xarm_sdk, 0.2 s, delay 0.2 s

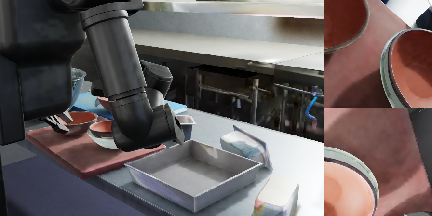R 259 36 104, -4 51 -86, 53 74 41, 5. L 216 259 80, 62 -18 -76, -70 -57 -43, 44. Camera -495 -894 533, 69 67 -29, 70 -72 0
right.set_servo_cartesian([258.7, 35.5, 104.1, 154.5, -17.5, 152.6])
right.set_gripper_position(38)
left.set_servo_cartesian([215.6, 259.1, 80.4, -150.3, -29.1, -66.0])
left.set_gripper_position(347)

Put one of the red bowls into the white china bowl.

right.set_servo_cartesian([258.4, 35.6, 102.8, 154.7, -17.6, 152.5])
right.set_gripper_position(0)
left.set_servo_cartesian([221.9, 258.5, 77.2, -150.0, -29.1, -66.4])
left.set_gripper_position(360)
